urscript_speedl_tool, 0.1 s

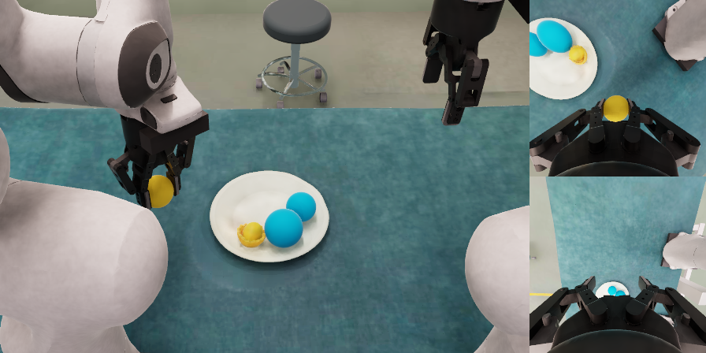R 232 440 557, 0 100 -3, 6 -3 -100, 85. L -162 608 541, -1 99 -15, -74 -11 -67, 42. Camera 705, 0 73 69, 100 0 0

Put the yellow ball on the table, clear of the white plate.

speedl(in_tool([-0.120, 0.012, 0.081, 0.01, -0.04, -0.19]), a=5) # right
rq_move(0) # right
speedl(in_tool([-0.070, 0.111, 0.026, 0.00, 0.10, 0.01]), a=5) # left
rq_move(250) # left
